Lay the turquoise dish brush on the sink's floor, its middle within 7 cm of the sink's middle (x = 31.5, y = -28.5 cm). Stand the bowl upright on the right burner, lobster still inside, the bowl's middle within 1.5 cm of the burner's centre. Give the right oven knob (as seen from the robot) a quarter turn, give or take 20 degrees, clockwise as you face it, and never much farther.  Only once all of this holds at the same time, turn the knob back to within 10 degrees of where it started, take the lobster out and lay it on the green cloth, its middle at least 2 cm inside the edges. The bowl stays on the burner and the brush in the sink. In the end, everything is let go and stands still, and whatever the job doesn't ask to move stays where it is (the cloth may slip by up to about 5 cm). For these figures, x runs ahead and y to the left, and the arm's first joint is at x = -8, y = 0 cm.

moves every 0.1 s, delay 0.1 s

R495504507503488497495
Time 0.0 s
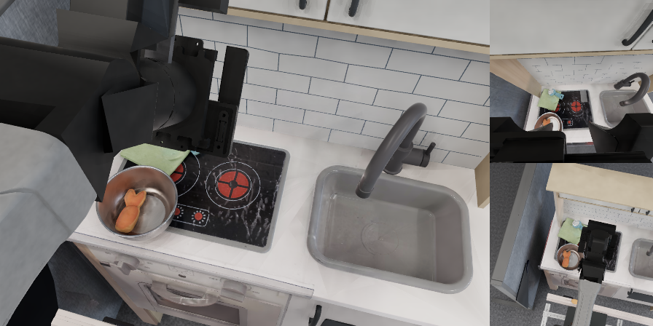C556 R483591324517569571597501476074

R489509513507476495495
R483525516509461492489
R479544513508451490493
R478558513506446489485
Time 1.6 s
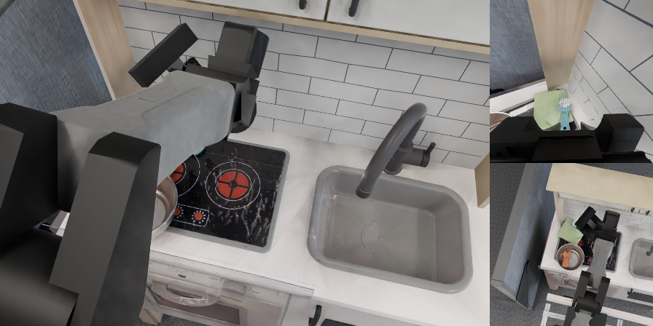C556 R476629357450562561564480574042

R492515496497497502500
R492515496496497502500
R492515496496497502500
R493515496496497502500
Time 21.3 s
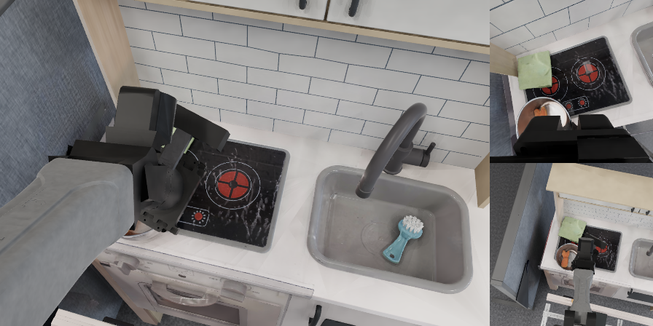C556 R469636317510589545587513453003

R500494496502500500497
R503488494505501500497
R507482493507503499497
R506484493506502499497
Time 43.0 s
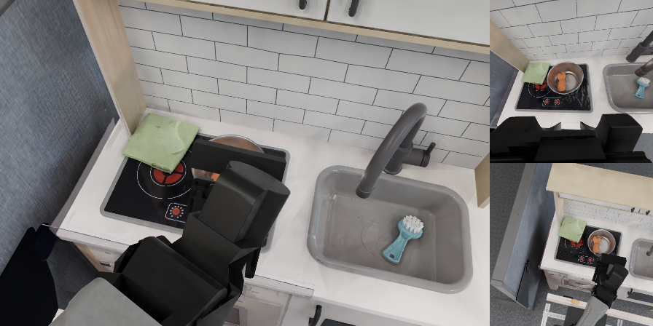C556 R490626312501575566598512485038

R493508553480495500500
R496507550485495499500
R499511536489498500500
R501515526490500500500
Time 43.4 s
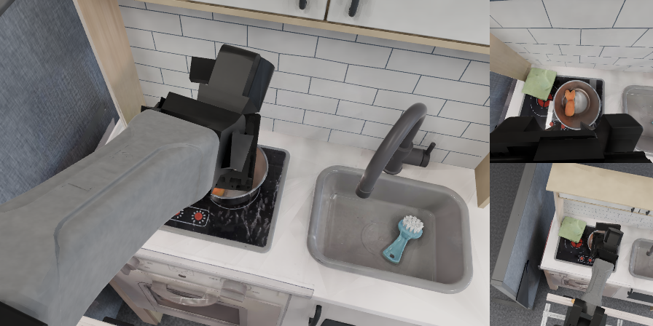C556 R488627330496583556599510493040

R500513509491501501500
R499509500492501501500
R498503496494502500500
R498501496495502500500
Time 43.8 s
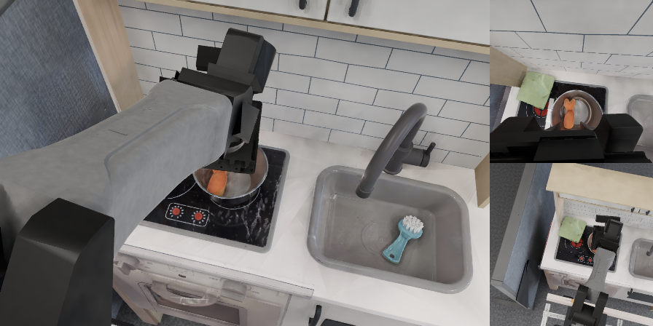C556 R489630335495585553599510493040

R499501497495502500500
R498501497495501500500
R498502498496501500500
R498504497497501500500
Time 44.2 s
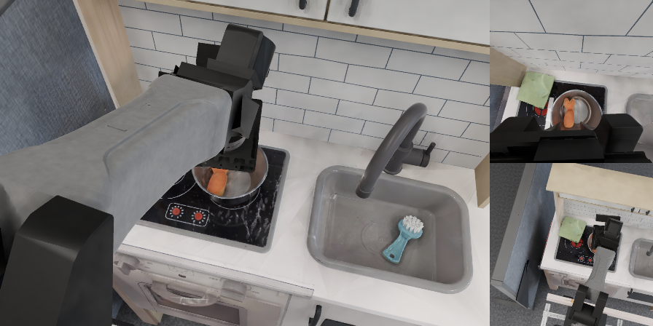C556 R489630335495586551599510493040

R499504497
R500503498
hold
hold
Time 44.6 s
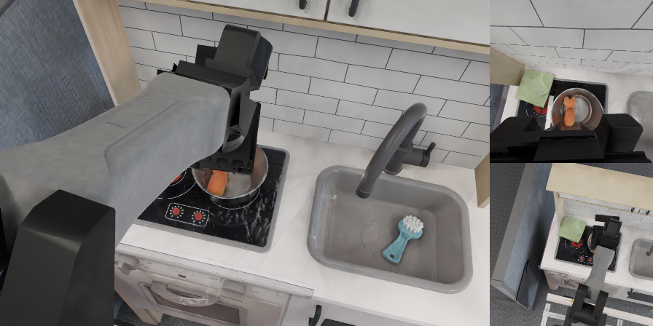C556 R488631335496587549599510491040

hold
R500508503498499501500
R499515505497499502500
R499521507495499502500
R498521508495499502500
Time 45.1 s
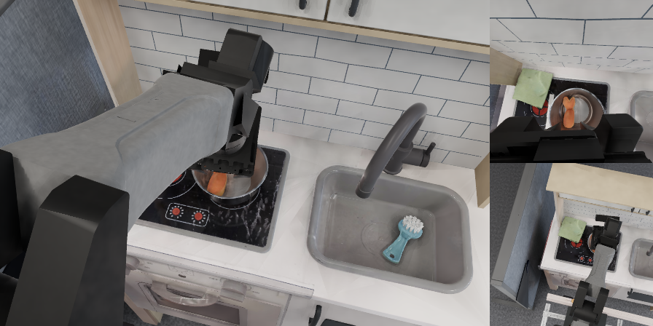C556 R488634335495589546599511491040

R498515509497498502500
R499511508498499501500
R500508507
R500508507499499501500
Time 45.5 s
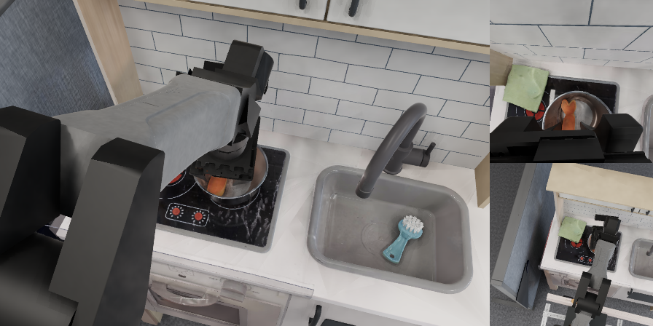C556 R488641336492591540599512491040

R500504507500499501495
R500501507501499500495
R499497505502499500490
R499496504502499500490
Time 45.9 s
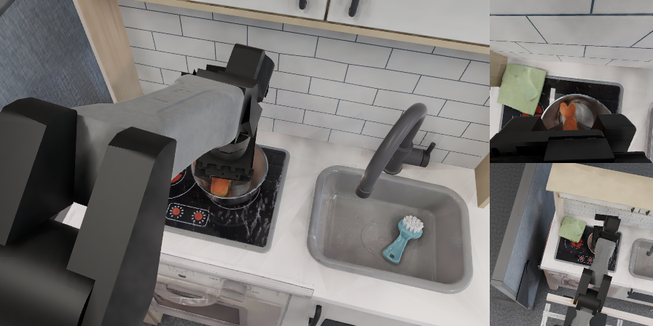C556 R488643336492592538599512491032

R499496504502499500490
R499496504502499500490
R503489504504500499495
R507482503506501499491
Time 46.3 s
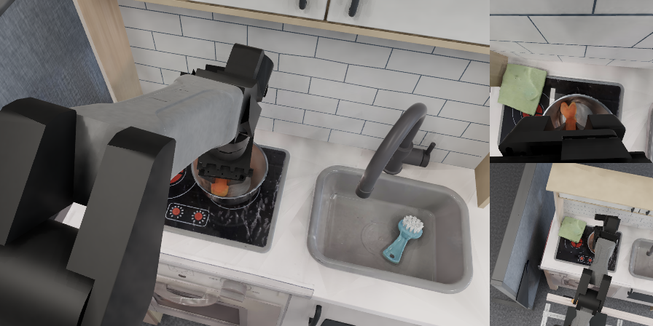C556 R488643337492592538599512491017

R509473502508502498495
R511463500510502497495
R509454498513502496495
R508451494513502495505
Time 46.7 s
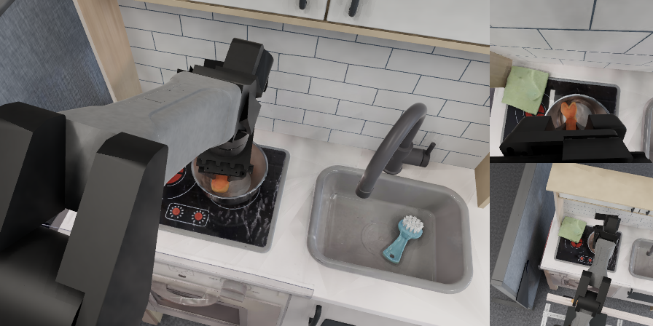C556 R488639337493590542599511492017

R505466492509502497500
R503485490504501499500
R502500489
R502504488
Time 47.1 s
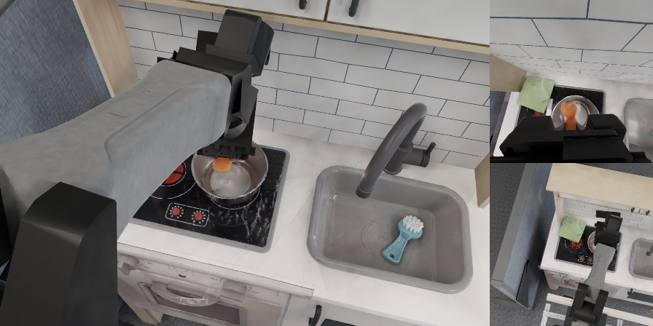C556 R489628339497585552599508492017

R503503489
R503502490
R502500492
R501496497
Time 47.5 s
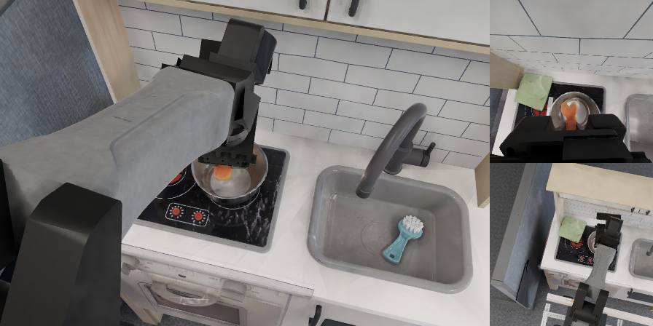C556 R490630336497587549599509490017

R499494500
R499495501
R499498501
hold
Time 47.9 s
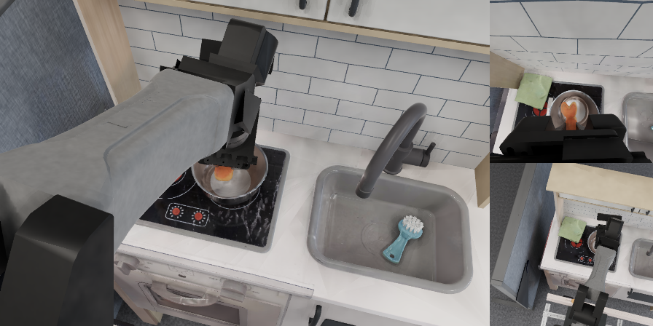C556 R490628336497586551599509490017

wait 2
R489496506505507502500
R479492512510515504500
R459486514516522506500
R442479519521525507500
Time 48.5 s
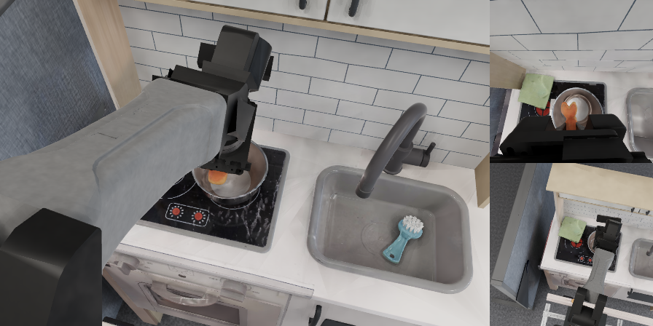C556 R486629334497585553598512485017

R440485525519522506500
R447492532515518505500
R468507540508513503500
R482520541501509501500
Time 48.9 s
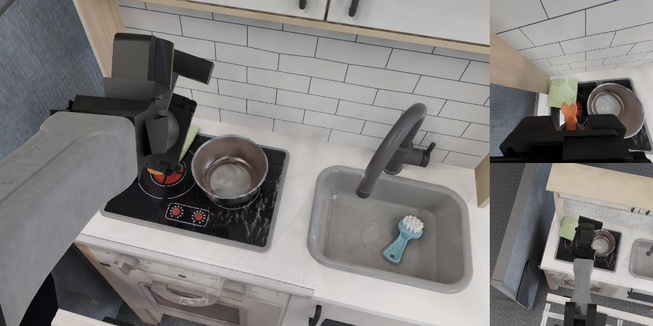C556 R463625339499576565595522476017

R492531543496506500500
R495528547496504499500
R496518543499503498500
R497513536501502498500
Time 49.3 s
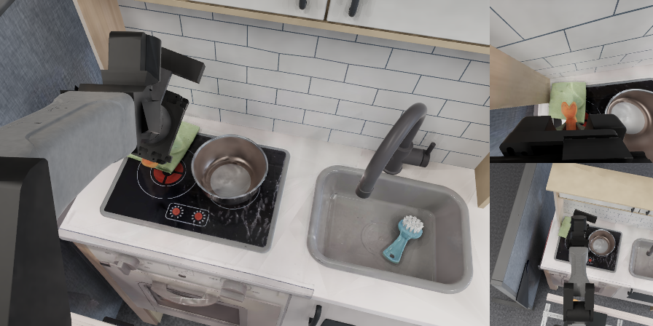C556 R461636349499581559594521472017

R500513526500503498500
R501516522499503498500
R501513518500503498500
R501508515501503498500
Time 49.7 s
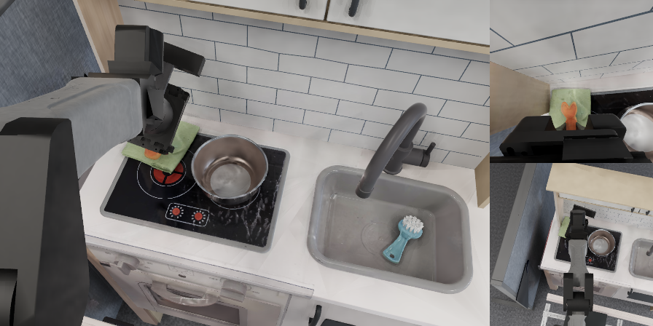C556 R461639352499582557594520472017

R501504513502503498500
R501503514502503498500
R501503514502503498500
R501503514502503498500
R500502512502503499500
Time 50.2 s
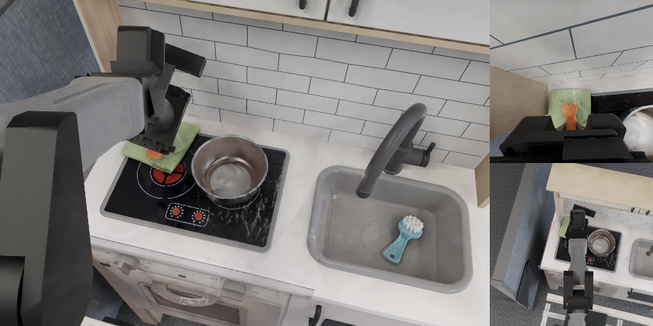C556 R461640353500582557594519471017

R499501508
R499500505
R500499503
hold
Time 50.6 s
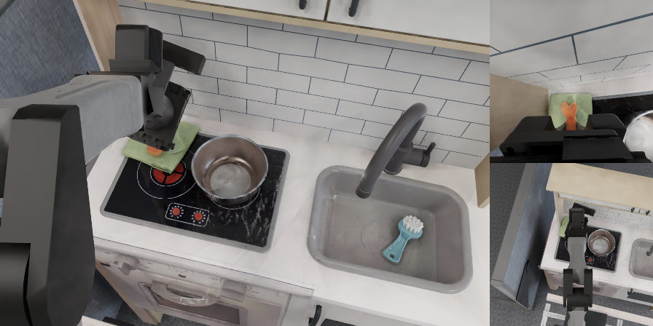C556 R461640355502582558593519470017

hold
hold
hold
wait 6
R500500499500499500530
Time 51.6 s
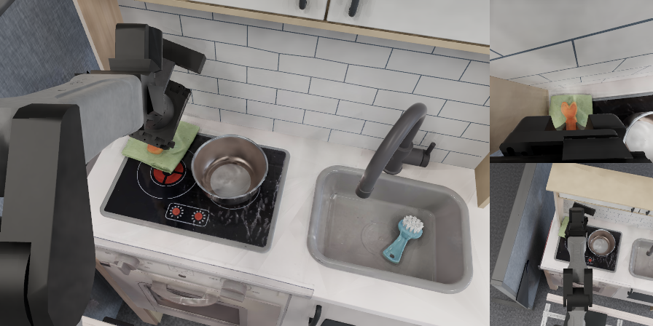C556 R461640356502581558593519469017

R500500499500499500530
R500500499500499500520
hold
R499490496502499500500
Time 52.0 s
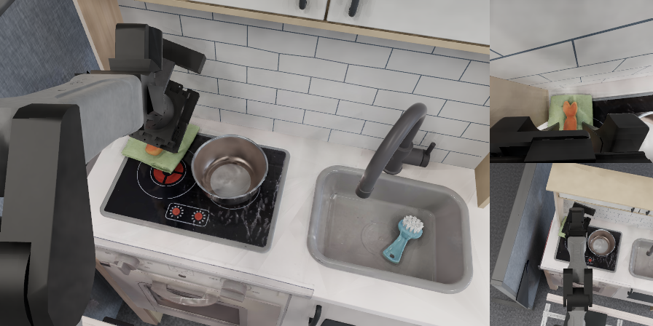C556 R461640356502581558593519469047

R498480493504499500500
R498470483506499500500
R498461473508499500500
R500461451506498499500
R502468436503497498500
